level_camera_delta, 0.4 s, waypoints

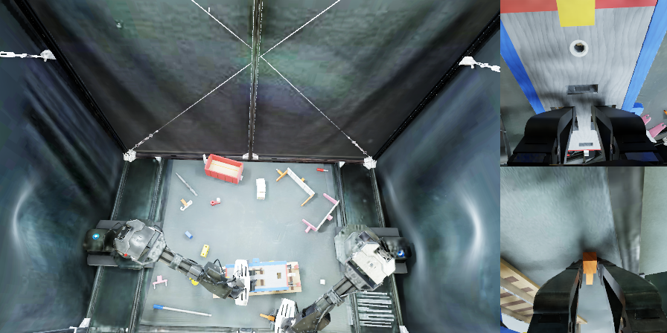R 115 1222 -40, -27 96 7, -29 -1 -96, 13. L 44 1153 103, 42 87 25, -2 -27 96, 15. Camera 1235, 2 89 45, 100 -2 0

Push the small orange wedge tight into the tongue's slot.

R501492505501501499487 L507491498500500496485
